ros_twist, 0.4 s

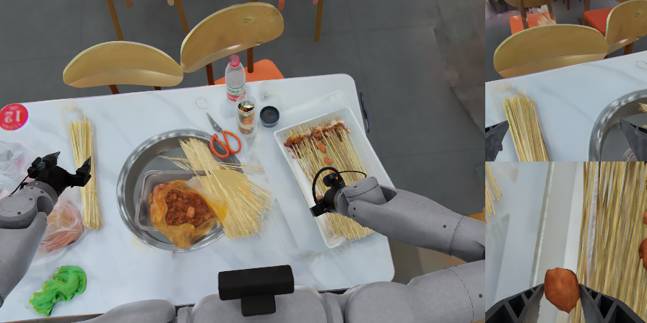R 312 -219 113, 30 20 -93, 39 -92 -7, 25. L 457 430 233, 79 -20 -58, -25 -97 -2, 82. Camera 9 17 1285, 35 -2 -94, -10 -100 -1

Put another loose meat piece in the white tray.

right_twist: {linear: {x: 0.009, y: -0.132, z: -0.029}, angular: {x: 0.02, y: -0.03, z: -0.17}}
right_gripper: {position: 0.021}
left_twist: {linear: {x: 0.000, y: 0.000, z: 0.000}, angular: {x: 0.00, y: 0.00, z: 0.00}}
left_gripper: {position: 0.083}
